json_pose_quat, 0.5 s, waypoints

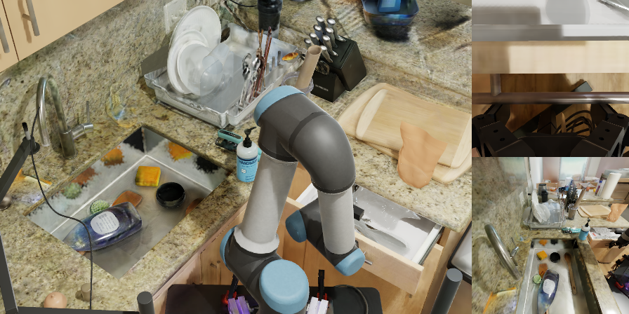R 298 -170 55, 10 -7 -99, -58 -81 0, 85. Camera -903 99 1563, 73 1 -68, 2 -100 0
{"arm": {"position": [0.298, -0.170, 0.055], "rotation": [0.018, 0.950, -0.307, 0.060], "gripper": 0.085}}

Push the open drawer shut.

{"arm": {"position": [0.333, -0.194, 0.054], "rotation": [0.030, 0.946, -0.306, 0.099]}}
